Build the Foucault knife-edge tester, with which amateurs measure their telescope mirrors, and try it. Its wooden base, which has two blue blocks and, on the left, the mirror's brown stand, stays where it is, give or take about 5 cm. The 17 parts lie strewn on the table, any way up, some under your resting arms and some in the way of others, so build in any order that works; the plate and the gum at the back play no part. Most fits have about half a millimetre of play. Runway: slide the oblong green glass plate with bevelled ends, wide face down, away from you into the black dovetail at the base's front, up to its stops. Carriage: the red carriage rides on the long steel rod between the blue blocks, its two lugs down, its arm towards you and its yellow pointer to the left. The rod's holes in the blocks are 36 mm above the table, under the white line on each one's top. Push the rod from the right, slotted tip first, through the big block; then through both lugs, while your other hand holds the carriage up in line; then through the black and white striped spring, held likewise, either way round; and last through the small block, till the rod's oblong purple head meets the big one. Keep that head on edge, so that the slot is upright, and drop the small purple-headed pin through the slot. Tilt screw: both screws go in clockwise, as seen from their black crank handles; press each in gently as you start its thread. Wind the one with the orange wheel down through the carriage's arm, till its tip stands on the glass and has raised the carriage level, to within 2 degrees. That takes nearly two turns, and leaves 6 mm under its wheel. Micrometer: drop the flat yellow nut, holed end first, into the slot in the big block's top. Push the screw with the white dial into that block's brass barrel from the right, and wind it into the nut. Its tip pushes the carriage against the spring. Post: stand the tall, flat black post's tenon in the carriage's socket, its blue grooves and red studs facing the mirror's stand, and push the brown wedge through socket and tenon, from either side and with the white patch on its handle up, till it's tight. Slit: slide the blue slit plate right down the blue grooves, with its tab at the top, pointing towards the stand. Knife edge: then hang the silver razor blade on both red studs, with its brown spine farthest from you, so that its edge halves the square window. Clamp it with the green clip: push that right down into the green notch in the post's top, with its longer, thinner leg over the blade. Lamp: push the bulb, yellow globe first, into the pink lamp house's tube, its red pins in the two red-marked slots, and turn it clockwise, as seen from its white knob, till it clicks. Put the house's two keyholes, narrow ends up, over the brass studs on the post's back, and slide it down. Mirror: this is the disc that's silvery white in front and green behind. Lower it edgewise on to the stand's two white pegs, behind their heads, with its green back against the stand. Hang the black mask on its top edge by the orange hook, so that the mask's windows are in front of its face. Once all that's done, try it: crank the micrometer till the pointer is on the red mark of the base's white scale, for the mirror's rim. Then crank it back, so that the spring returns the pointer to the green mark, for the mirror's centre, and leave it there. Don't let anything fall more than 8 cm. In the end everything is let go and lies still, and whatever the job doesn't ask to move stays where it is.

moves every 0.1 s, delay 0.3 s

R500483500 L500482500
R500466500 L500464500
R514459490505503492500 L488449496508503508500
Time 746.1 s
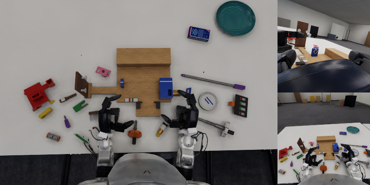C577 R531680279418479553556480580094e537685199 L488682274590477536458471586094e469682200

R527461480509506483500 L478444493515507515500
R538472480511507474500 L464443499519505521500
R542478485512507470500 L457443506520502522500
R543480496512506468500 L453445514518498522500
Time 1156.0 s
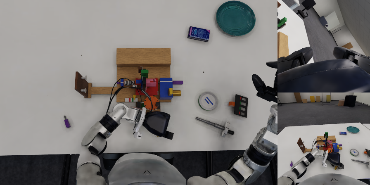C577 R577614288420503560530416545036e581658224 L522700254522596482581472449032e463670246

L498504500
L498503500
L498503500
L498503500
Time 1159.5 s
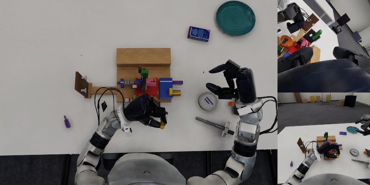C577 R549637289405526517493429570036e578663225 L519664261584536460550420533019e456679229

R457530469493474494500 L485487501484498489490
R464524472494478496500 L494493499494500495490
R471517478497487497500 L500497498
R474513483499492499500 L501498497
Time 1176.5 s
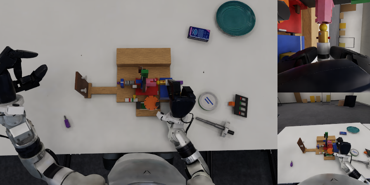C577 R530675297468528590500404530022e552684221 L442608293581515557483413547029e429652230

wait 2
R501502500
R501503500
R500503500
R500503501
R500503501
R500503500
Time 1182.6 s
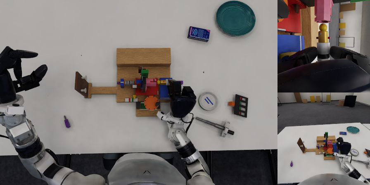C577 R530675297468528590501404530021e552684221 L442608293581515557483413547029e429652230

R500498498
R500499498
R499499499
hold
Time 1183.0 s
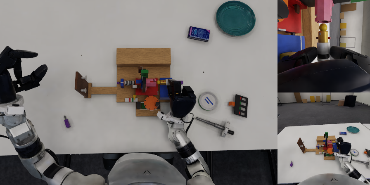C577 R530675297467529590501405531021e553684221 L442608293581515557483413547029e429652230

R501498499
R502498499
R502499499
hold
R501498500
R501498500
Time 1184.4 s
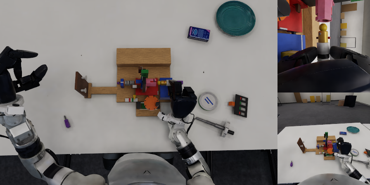C577 R531675297467529590501405531021e553684220 L442608293581515557483413547030e429652230

R497498499
R497498499
R497498500
R498499500
hold
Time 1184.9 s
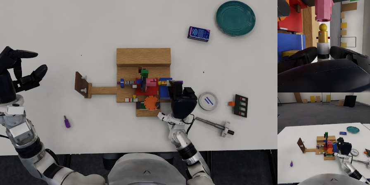C577 R531675296467529590502405531021e553684220 L442608293581515557483413547030e429652230

R499499501
R499499501
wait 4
R498500500
R497500500500500499490
R496500500
R497500501
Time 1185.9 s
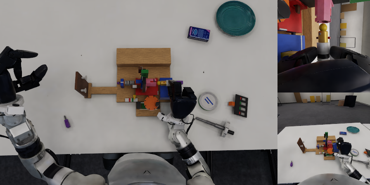C577 R530675297467529590501405531021e553684220 L442608293581515557483413547030e429652230

R496501501
R496501500
R496501500
R497501500
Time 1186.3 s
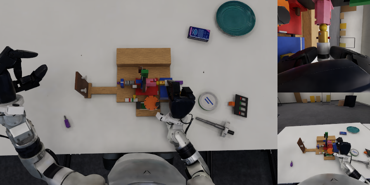C577 R529674297467529590500405530021e552684220 L442608293581515557483413547030e429652230

R497501500
R497501500
R496500500
R495500500
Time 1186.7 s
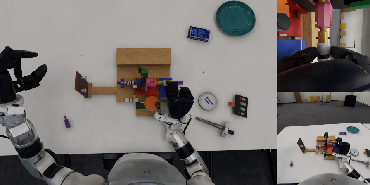C577 R527674297467529590500405531021e551684221 L442608293581515557483413547030e429652230

R495500500
R495501500
R495501500
R494501500
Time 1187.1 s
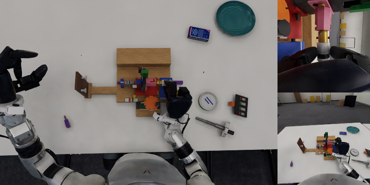C577 R526674297467529590500405530021e551684221 L442608293581515557483413547030e429652230

R494500500
R493501500
R493501499
R493501499
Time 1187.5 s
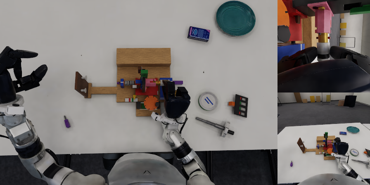C577 R525674297468529590500405531021e550684221 L442608293581515557483413547030e429652230

R494501500
R494501500
R494501500
R494501499
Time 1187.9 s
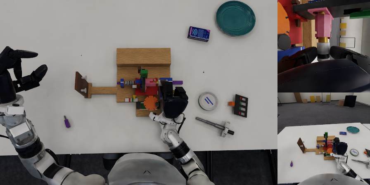C577 R523674297468529590500405531021e548684222 L442608293581515557483413547030e429652230

R493501499
R493500499
R493501500
R493501500
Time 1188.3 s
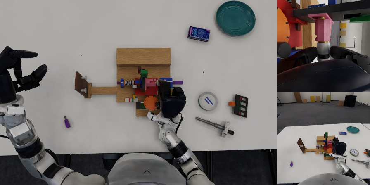C577 R521674297468529590500405530021e547685222 L442608293581515557483413547030e429652230

R494501499
R500500500500500500490
hold
hold
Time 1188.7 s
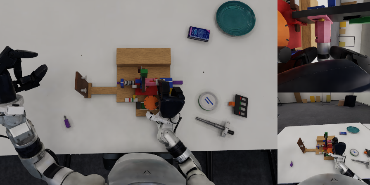C577 R520674297469528591500405530021e546685223 L442608293581515557483413547030e429652230

hold
R501500500
R504501500
R506500500
R507500500
R508500500
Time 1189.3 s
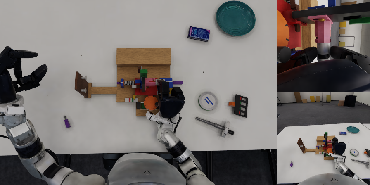C577 R520674297469528591500404530021e546685223 L442608293581515557483413547030e429652230

R509501500
R510501500
R510502500
R510501500
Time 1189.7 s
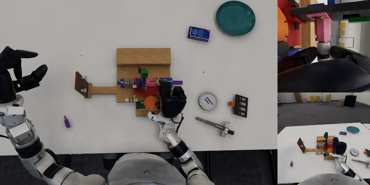C577 R522674297468528591499404529021e548684223 L442608293581515557483413547030e429652230

R510501500
R510501500
R509501500
R510501500
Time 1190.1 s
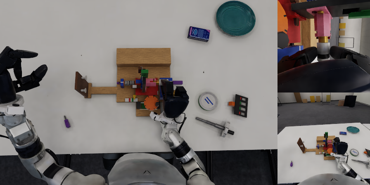C577 R524674297468528591499404529021e549684222 L442608293581515557483413547030e429652230

R509501500
R510501500
R510501500
R508501499
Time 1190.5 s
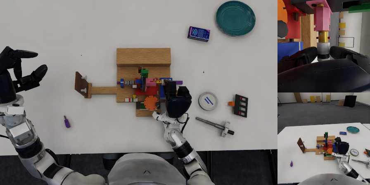C577 R526674297468528591499404529021e551684222 L442608293581515557483413547030e429652230

R505501499
R503501500
R503501500
R504501500
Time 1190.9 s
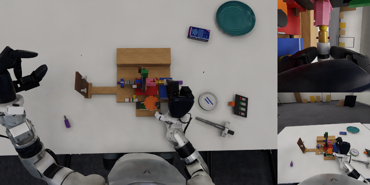C577 R528674297468528591499404529021e552684221 L442608293581515557483413547030e429652230

R504501500
R503501500
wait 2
R501503499499500500490
R502505498498499501490
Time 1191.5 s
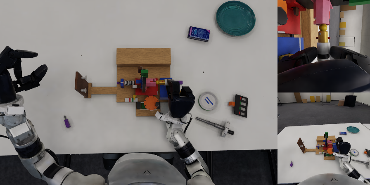C577 R529674297468528591500405530021e552684221 L442608293581515557483413547030e429652230

R501504498
hold
hold
hold
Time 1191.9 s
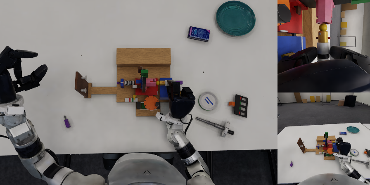C577 R529675297468529590501405531021e552684220 L442608293581515557483413547030e429652230

R498501500
R497501500
R496501501
R495501501
R495501500500499499490
R494501500
R493501500
R492501501
